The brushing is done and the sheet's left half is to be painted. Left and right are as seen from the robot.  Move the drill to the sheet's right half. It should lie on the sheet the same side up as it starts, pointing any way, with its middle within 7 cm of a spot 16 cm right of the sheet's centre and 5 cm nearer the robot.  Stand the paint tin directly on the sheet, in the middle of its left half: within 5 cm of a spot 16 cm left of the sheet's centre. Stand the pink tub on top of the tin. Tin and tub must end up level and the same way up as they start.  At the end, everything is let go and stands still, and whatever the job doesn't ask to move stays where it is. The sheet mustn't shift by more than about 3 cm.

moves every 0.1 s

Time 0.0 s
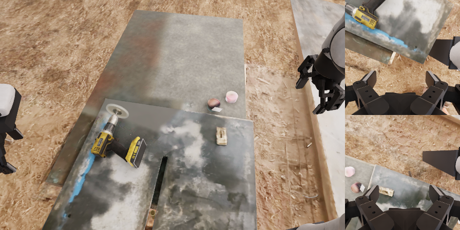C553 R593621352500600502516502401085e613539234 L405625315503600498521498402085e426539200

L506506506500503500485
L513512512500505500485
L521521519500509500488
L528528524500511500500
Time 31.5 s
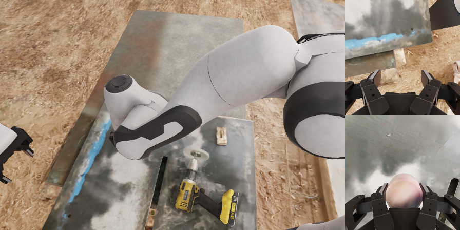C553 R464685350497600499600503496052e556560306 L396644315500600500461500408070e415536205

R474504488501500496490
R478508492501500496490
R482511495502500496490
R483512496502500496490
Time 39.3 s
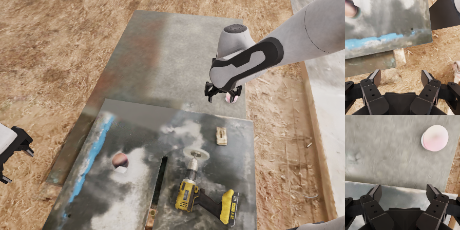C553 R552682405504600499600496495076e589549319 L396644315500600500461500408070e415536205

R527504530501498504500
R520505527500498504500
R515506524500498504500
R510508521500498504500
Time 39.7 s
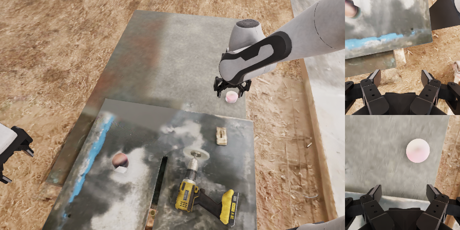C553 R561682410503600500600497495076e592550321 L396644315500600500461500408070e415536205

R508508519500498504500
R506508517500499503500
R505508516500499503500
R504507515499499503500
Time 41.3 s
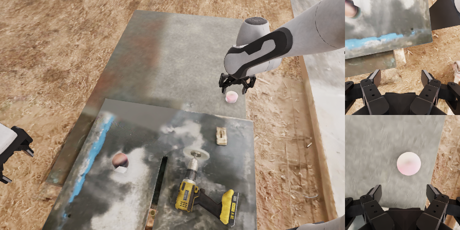C553 R567684417500600500600500496076e594553325 L396644315500600500461500408070e415536205

hold
R498499500
R499498499
R499498498
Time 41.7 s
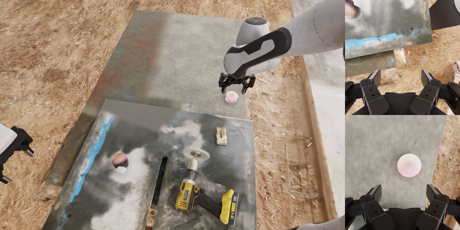C553 R567684417500600500600500497076e594553325 L396644315500600500461500408070e415536205

R499498498
R499498498
R500498498
R500498498
R501498498
R501498498
R504500508
R507502518
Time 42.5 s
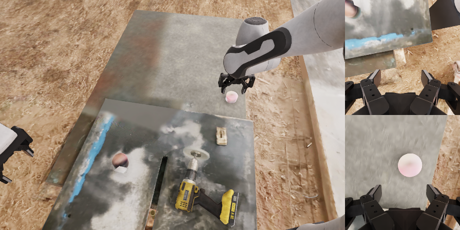C553 R567684418500600500600500497076e595554326 L396644315500600500461500408070e415536205

R510508527
R511515534
R508527529
R504536521
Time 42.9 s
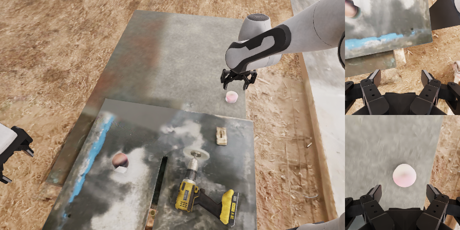C553 R570684423500600500600500496076e596556328 L396644315500600500461500408070e415536205

R501541513
R499542510
R499539509
R499537509
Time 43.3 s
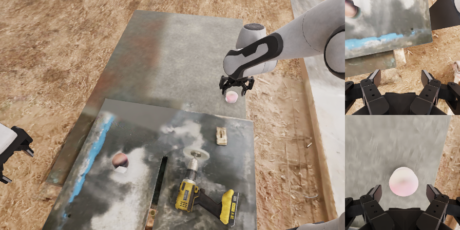C553 R570696424499600497600500495076e595563334 L396644315500600500461500408070e415536205

R500529509503499500500
R500522510503499499500
R500514510504499499500
R500509511504499499500
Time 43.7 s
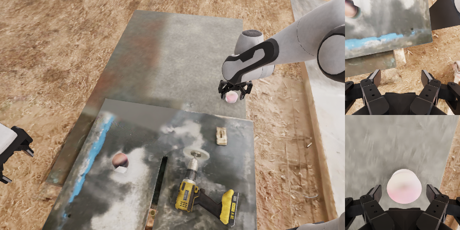C553 R570701423499600496600501495076e595566336 L396644315500600500461500408070e415536205

R500506510504499499500
R501506510504499499500
R501506509503499499500
R501507509503499499500
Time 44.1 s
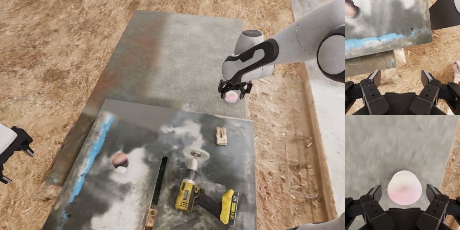C553 R570701424499600497600501495076e595566336 L396644315500600500461500408070e415536205

R501507508503499499460
R501506506502499499460
R501504503501499499460
R500501501501499499460
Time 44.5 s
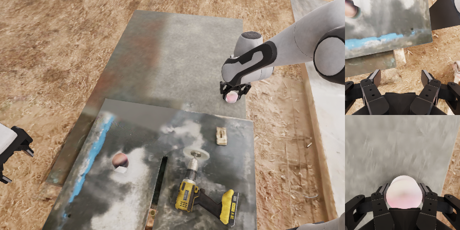C553 R570703426500600499600500496050e594567337 L396644315500600500461500408070e415536205

R500499501500500499460
R500498500500500500460
R500498500500501500460
R501499499500501500460
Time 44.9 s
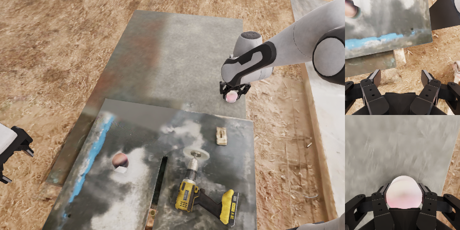C553 R570703426500600500600500497048e594567337 L396644315500600500461500408070e415536205

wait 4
R500490498
R500481498
R500469498
R500458497
R501457494
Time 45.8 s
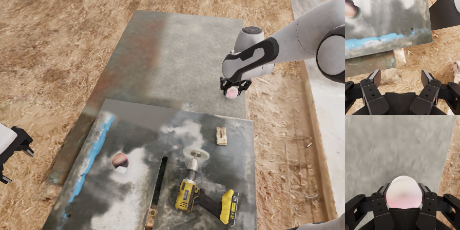C553 R570696428500600502600500496048e594565335 L396644315500600500461500408070e415536205

R501459491
R501472488
R501484486497500500490
R501493485497500500490
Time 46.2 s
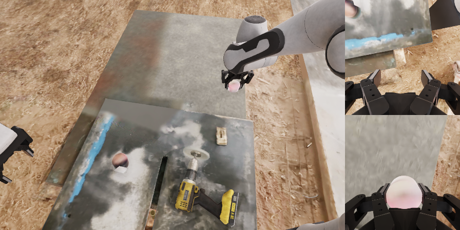C553 R570688430500600503600500496048e595561332 L396644315500600500461500408070e415536205

R501497485496500500490
R501497486497500500490
R500496487497500500490
R500495490
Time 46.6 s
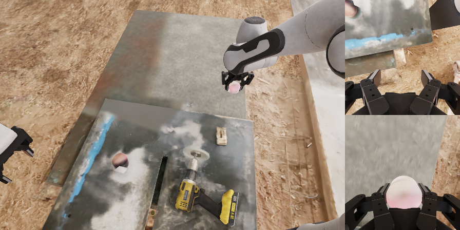C553 R570689427501600501600499497048e595560332 L396644315500600500461500408070e415536205

R500495493
R501496496
R501498498
hold
